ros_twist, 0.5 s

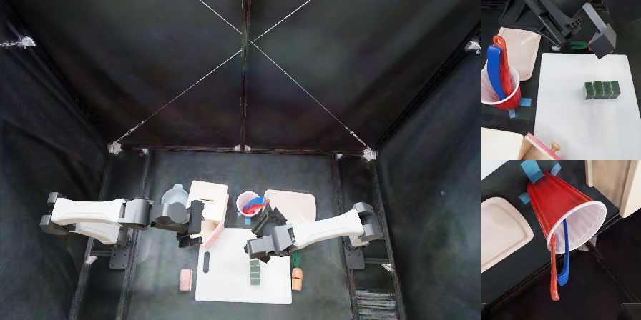R 84 -122 217, 70 16 -70, 32 80 51, 33. L -8 123 249, -1 -74 -67, -100 1 1, 74. Camera -237 0 1246, 44 -1 -90, 0 -100 1

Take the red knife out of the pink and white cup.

right_twist: {linear: {x: 0.001, y: 0.000, z: -0.001}, angular: {x: 0.00, y: 0.00, z: 0.00}}
right_gripper: {position: 0.033}
left_twist: {linear: {x: 0.000, y: 0.000, z: 0.000}, angular: {x: 0.00, y: 0.00, z: 0.00}}
left_gripper: {position: 0.074}
